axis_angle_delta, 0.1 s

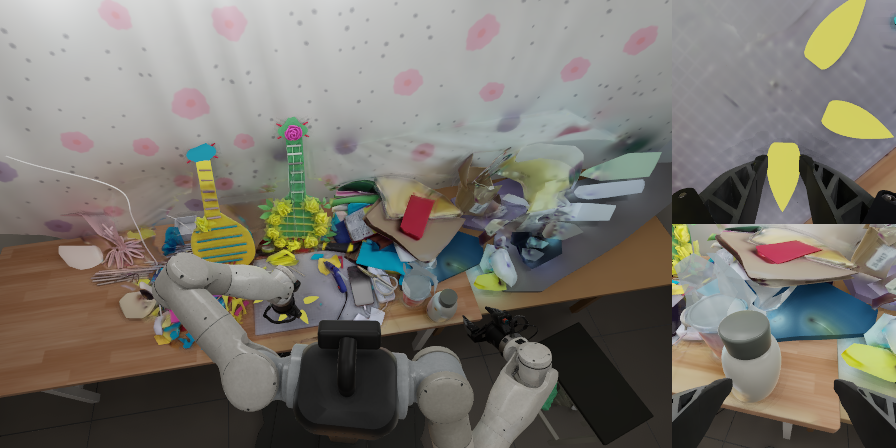R 253 -410 155, 75 31 -58, 38 -93 0, 82. L 296 218 22, 0 0 -100, -58 -81 0, 24. Camera -153 11 1331, 53 2 -85, 3 -100 -1

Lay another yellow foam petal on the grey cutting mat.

left position: 0.1 0.0 -0.9; rotation: -0.07 -0.39 0.92 0.9; gripper: 1.6
